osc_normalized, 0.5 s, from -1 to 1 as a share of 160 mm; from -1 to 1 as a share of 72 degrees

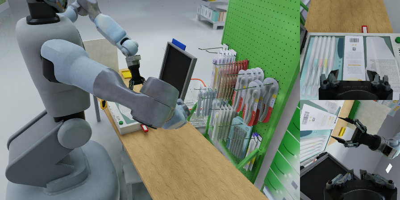R 452 -37 667, 26 96 -8, -42 19 89, 15. L 404 87 541, -3 -53 -85, -100 5 0, 71. Camera -36 -909 1229, 38 75 -54, 89 -45 0

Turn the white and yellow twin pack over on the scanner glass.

[0.000, 0.000, 0.000, 0.000, 0.000, 0.000, 0.70, -0.015, -0.038, -0.157, -0.006, 0.004, 0.005, -0.35]
